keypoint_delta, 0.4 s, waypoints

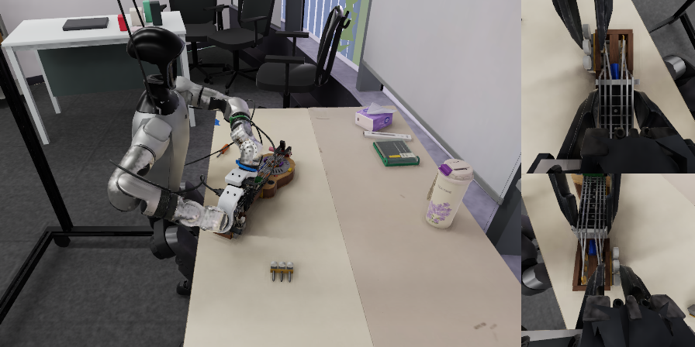R -68 720 755, 31 70 64, 89 1 -45, 21. L -64 724 831, -22 87 -44, -89 0 45, 44. Camera 768, 0 59 81, 100 0 0

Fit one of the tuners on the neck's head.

R486469469513497499504496500 L500500500514500493486500507
